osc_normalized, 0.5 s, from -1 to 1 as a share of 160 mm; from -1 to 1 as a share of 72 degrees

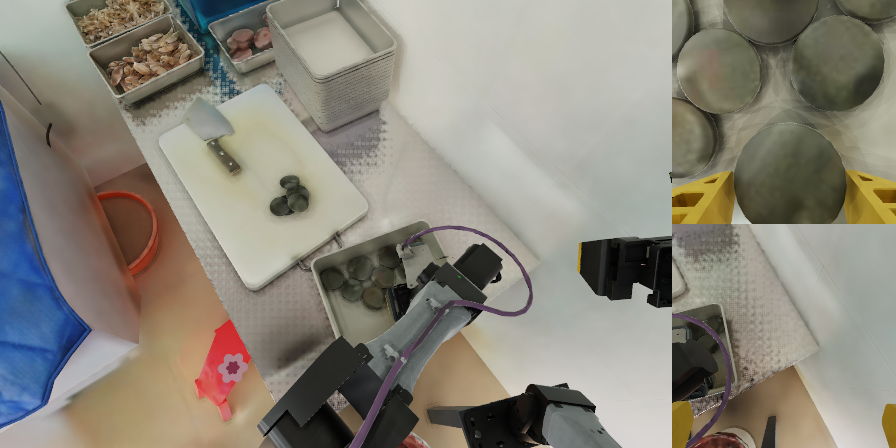R 176 -279 357, 63 -14 -76, -15 -99 5, 93. L 249 -100 32, 33 2 -94, 1 -100 -2, 50. Camera 93 85 750, 43 -10 -90, -22 -97 0

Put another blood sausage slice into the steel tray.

[0.000, 0.000, 0.000, 0.000, 0.000, 0.000, -1.00, -0.001, 0.001, -0.002, 0.004, 0.003, 0.001, 0.01]
